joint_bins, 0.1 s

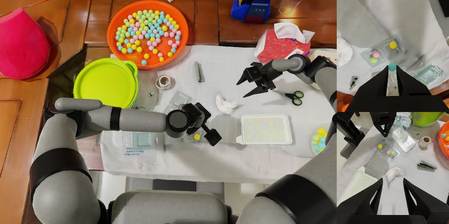R joints -65 47 -88 -52 37 -46 -75, 402 -236 146, -28 61 -74, 91 42 0, 49. L joints -48 24 -87 -119 -43 45 -81, 280 -60 91, -1 1 -100, -70 72 2, 19. Camera 86 -13 907, 28 5 -96, 4 -100 -4

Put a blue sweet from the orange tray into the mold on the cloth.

128 128 128 128 128 128 128 143 129 125 124 136 130 125 136 21
